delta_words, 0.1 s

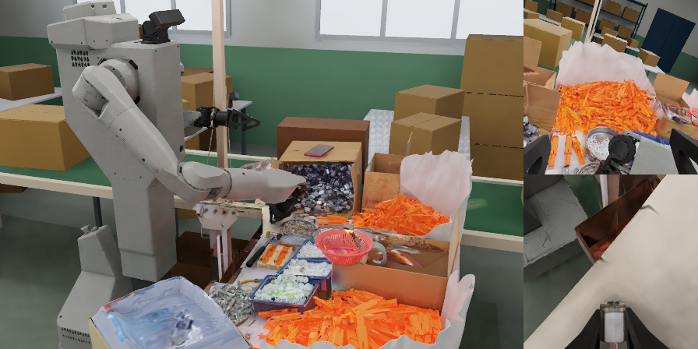R 47 868 1863, -37 82 44, 76 1 64, 19. L -32 497 1944, 94 0 -35, -33 -34 -88, 89. Camera 886, 0 34 94, 100 0 0

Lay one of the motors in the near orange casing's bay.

R right 1 up 10 close 6 L right 0 close 1
